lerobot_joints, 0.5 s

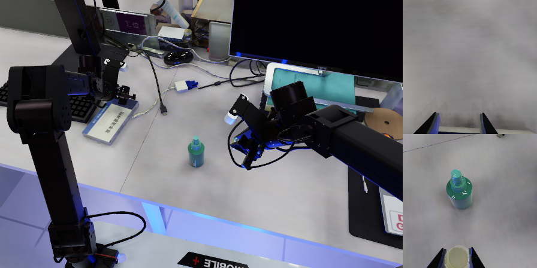R joints 37 87 69 -31 -23 -27, 285 -3 166, 20 67 -71, 96 -30 -1, 20. L joints 17 115 75 -7 17 18, 506 404 27, 65 -9 -75, -13 -99 1, 34. Camera -121 0 725, 59 12 -80, 20 -98 0
{"right_j1.pos": 37.1, "right_j2.pos": 87.2, "right_j3.pos": 69.0, "right_j4.pos": -31.3, "right_j5.pos": -23.0, "right_j6.pos": -27.4, "right_grip.pos": 22, "left_j1.pos": 16.8, "left_j2.pos": 114.8, "left_j3.pos": 74.9, "left_j4.pos": -7.2, "left_j5.pos": 16.6, "left_j6.pos": 18.0, "left_grip.pos": 38}

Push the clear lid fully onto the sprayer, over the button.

{"right_j1.pos": 37.1, "right_j2.pos": 87.2, "right_j3.pos": 69.0, "right_j4.pos": -31.3, "right_j5.pos": -23.0, "right_j6.pos": -27.4, "right_grip.pos": 0, "left_j1.pos": 18.4, "left_j2.pos": 103.3, "left_j3.pos": 66.2, "left_j4.pos": -12.8, "left_j5.pos": 16.6, "left_j6.pos": 18.6, "left_grip.pos": 37}
